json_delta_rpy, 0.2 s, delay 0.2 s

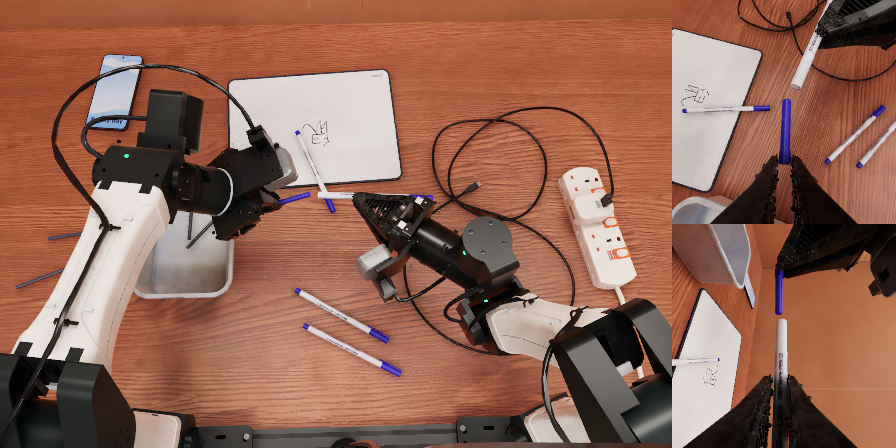R 314 -19 176, 59 81 -5, 7 1 100, 8. L 316 103 181, 18 -62 -76, -96 -29 2, 7. Camera 7 24 905, 35 -1 -93, -3 -100 0

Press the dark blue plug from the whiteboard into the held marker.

{"right": {"grip": 0.02}, "left": {"position": {"x": 0.1, "y": -0.5, "z": -0.1}, "rotation": {"roll": 0.0, "pitch": 0.1, "yaw": 0.1}, "grip": 0.01}}
